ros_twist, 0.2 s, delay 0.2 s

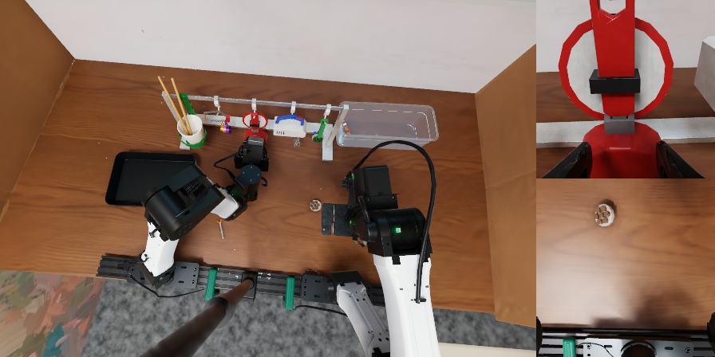R 165 -224 237, 25 1 -97, 3 -100 0, 94. L 416 28 113, 99 0 -10, 0 -100 -3, 36. Camera 17 -44 871, 34 2 -94, 10 -100 1

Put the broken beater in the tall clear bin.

right_twist: {linear: {x: 0.000, y: 0.000, z: 0.000}, angular: {x: 0.00, y: 0.00, z: 0.00}}
right_gripper: {position: 0.094}
left_twist: {linear: {x: -0.003, y: 0.000, z: -0.002}, angular: {x: -0.01, y: 0.01, z: 0.01}}
left_gripper: {position: 0.036}
